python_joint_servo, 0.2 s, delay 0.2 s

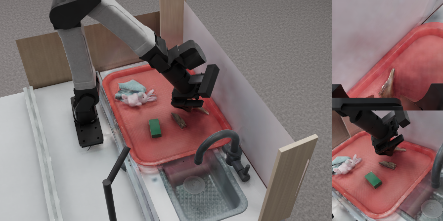R joints -11 86 38 -8 -3 32, 314 -28 32, 56 -5 -83, -57 -75 -34, 54. Camera -11 -872 904, 20 68 -71, 96 -28 0
arm.servo_j([-0.193, 1.506, 0.660, -0.137, -0.057, 0.554])
arm.gripper.move(0.054)

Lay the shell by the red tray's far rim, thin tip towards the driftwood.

arm.servo_j([-0.193, 1.506, 0.666, -0.137, -0.057, 0.553])
arm.gripper.move(0.051)
